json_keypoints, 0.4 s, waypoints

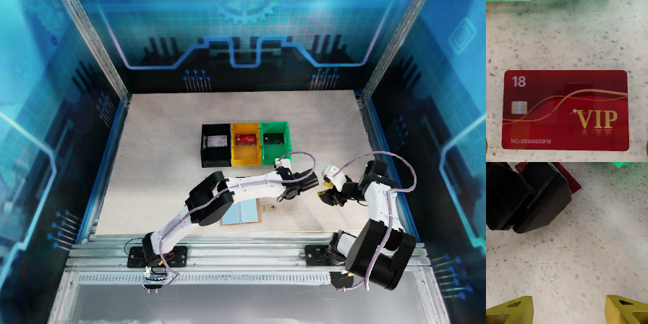R 213 -278 91, 40 58 -71, 82 -58 -1, 40. L 266 -130 29, 54 3 -84, 1 -100 -3, 91. Camera -166 0 942, 50 1 -86, 0 -100 -1
{"right": {"points": [165.1, -347.7, 176.8, 188.0, -261.2, 91.5, 237.2, -295.8, 90.7]}, "left": {"points": [201.4, -133.8, 130.1, 266.2, -185.0, 27.1, 265.1, -74.6, 30.7]}}

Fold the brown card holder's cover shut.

{"right": {"points": [165.7, -347.3, 177.3, 187.9, -261.1, 91.4, 237.1, -295.9, 90.3]}, "left": {"points": [191.9, -108.2, 170.4, 256.3, -159.9, 67.4, 255.3, -49.6, 70.4]}}
